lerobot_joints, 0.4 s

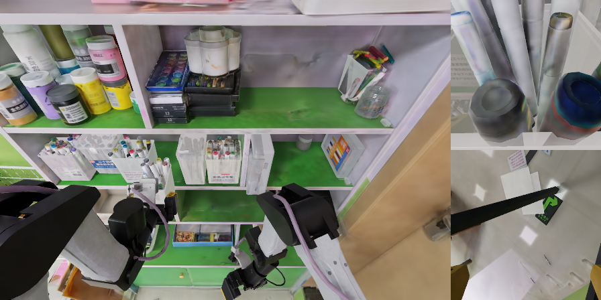R joints 22 161 67 2 -34 -6, 242 -37 -206, -25 51 -82, 39 -73 -57, 94. L joints -7 115 24 72 -7 -3, 415 212 84, 95 1 -32, 2 -100 0, 76. Camera 61 3 605, 73 1 -68, 1 -100 0
{"right_j1.pos": 22.1, "right_j2.pos": 161.4, "right_j3.pos": 66.9, "right_j4.pos": 1.7, "right_j5.pos": -33.9, "right_j6.pos": -6.5, "right_grip.pos": 100, "left_j1.pos": -7.3, "left_j2.pos": 115.3, "left_j3.pos": 24.3, "left_j4.pos": 72.0, "left_j5.pos": -7.3, "left_j6.pos": -3.1, "left_grip.pos": 81}

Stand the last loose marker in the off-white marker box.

{"right_j1.pos": 22.1, "right_j2.pos": 161.4, "right_j3.pos": 66.8, "right_j4.pos": 1.7, "right_j5.pos": -33.9, "right_j6.pos": -6.5, "right_grip.pos": 100, "left_j1.pos": -6.2, "left_j2.pos": 118.7, "left_j3.pos": 29.4, "left_j4.pos": 70.4, "left_j5.pos": -6.0, "left_j6.pos": -2.8, "left_grip.pos": 36}
